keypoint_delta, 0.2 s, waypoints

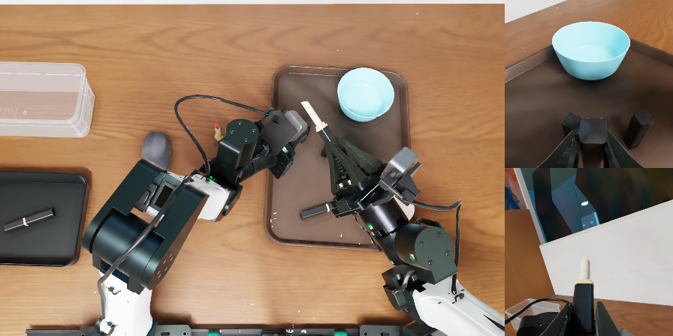R 122 622 255, -57 -30 77, 71 30 64, 14. L 95 824 365, 76 34 55, 59 -2 -81, 14. Camera 908, 0 94 34, 100 0 0

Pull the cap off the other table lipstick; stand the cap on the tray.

R500500500510504509490495491 L493524493487509513503508490
